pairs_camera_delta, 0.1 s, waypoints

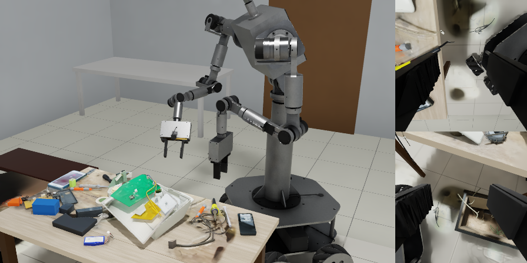R -115 111 2026, -9 94 -33, -99 -5 12, 67. L 96 173 1800, 0 94 35, 47 -31 83, 59. Base. Head 0 42. Camera 885, 0 -94 -34

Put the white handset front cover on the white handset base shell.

R: position x=+0 y=+0 z=+0 rotation rx=+0.1 ry=+0.1 rz=+0.0 grip=-1 | L: position x=+0 y=+0 z=+0 rotation rx=+0.1 ry=-0.6 rz=+0.0 grip=-1 | base forward=+20 left=-1 turn_left=-0.2
